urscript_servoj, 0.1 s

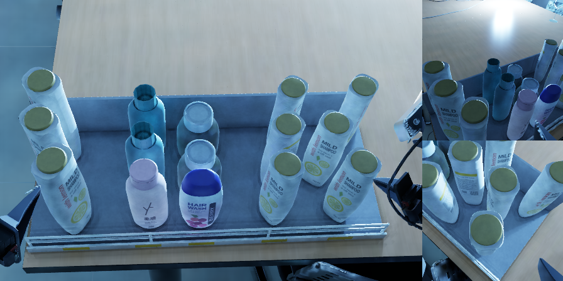R joints -14 81 84 -61 -34 -47, 350 -288 255, 53 43 -73, 67 -74 4, 85. L joints -1 47 52 -20 28 9, 292 217 314, 84 -48 -26, -50 -87 1, 85. Camera 5 1 872, 52 -4 -85, -1 -100 4
servoj([-0.2452, 1.4148, 1.4685, -1.0586, -0.5870, -0.8125]) # right
rq_move(0) # right
servoj([-0.0211, 0.8269, 0.9007, -0.3568, 0.4845, 0.1562]) # left
rq_move(0) # left

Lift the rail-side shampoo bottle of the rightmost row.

servoj([-0.2234, 1.5768, 1.7232, -1.3075, -0.5628, -0.9233]) # right
servoj([-0.0311, 0.8897, 1.0093, -0.4346, 0.5287, 0.1823]) # left
